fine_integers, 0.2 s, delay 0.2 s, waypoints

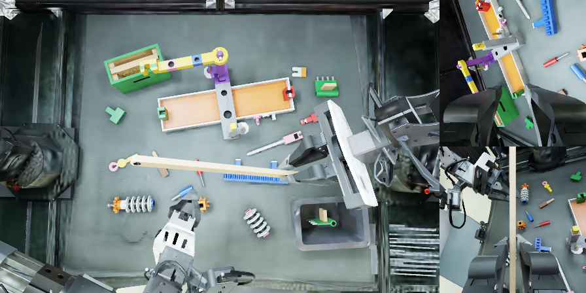R -16 -107 298, -35 68 -64, 92 13 -37, 8. L -71 48 207, 65 -27 -71, -66 26 -70, 26. Camera -5 -7 717, 7 1 -100, 1 -100 0
-1644,-10681,29823,-16337,-15985,-3131,791,-7084,4834,20719,-14460,21265,-8834,2643

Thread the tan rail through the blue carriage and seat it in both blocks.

-1629,-15116,33225,-14904,-17705,-5271,0,-7084,4835,20719,-14379,21307,-8842,2662
